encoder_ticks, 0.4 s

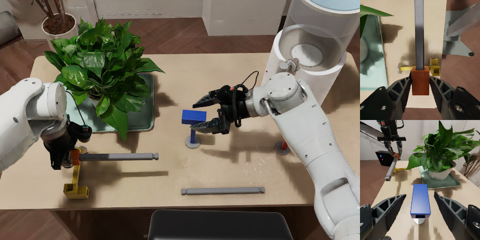R joints -41 -68 48 -56 15 9 70, 527 4 147, 5 87 -50, 100 -6 0, 63. L joints 25 -20 -17 -96 5 28 -82, 396 344 134, 0 0 -100, -100 -6 0, 34. Camera -36 37 965, 56 2 -83, 3 -100 0
1579,1276,2599,1411,2219,2147,2841,63,2332,1821,1859,953,2103,2367,1121,34

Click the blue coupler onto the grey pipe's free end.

1580,1268,2596,1419,2217,2144,2836,8,2296,1824,1904,953,2085,2368,1134,0
